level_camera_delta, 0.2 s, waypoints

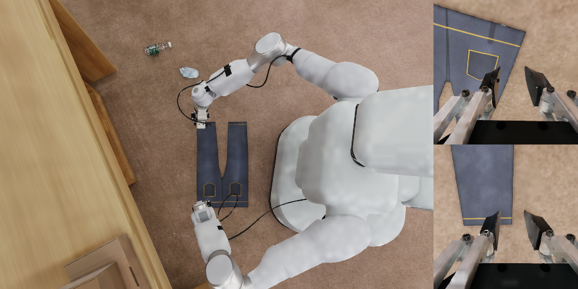R -96 1341 346, -14 97 -22, -99 -14 -3, 32. L -82 1344 -69, -12 98 17, -95 -7 -30, 35. Camera 1441, 0 98 18, 100 0 0

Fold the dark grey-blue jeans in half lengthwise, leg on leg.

R500500501501499500500 L494497510499532508501
